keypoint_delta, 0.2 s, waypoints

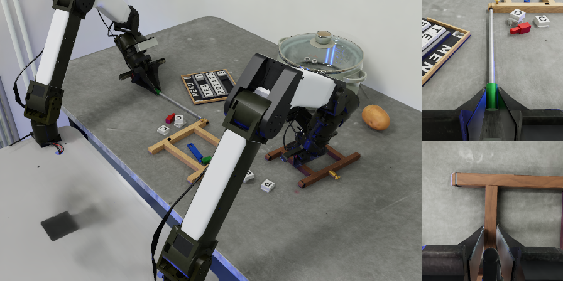R 212 721 847, -19 94 28, 83 0 56, 14. L -164 721 1186, 55 58 -60, -73 -1 -69, 14. Camera 736, 0 61 79, 100 0 0

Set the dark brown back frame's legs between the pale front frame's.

R496478504510499508487499492 L500500500510500509490500491
